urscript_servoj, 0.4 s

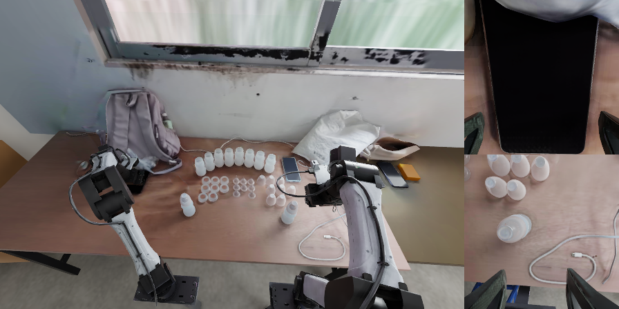R joints -11 74 79 -79 -5 -17, 251 -263 219, 28 4 -96, 12 -99 0, 53. L joints 38 133 109 -56 8 35, 405 512 32, 23 0 -97, 3 -100 1, 98. Camera -87 -3 799, 67 4 -74, 6 -100 0
servoj([-0.1939, 1.2986, 1.3811, -1.3808, -0.0918, -0.3031]) # right
rq_move(118) # right
servoj([0.6560, 2.3177, 1.9064, -0.9723, 0.1433, 0.6177]) # left
rq_move(2) # left

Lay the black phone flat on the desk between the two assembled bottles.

rq_move(115) # right
servoj([0.6569, 2.3305, 1.8807, -0.9402, 0.1436, 0.6170]) # left
rq_move(1) # left
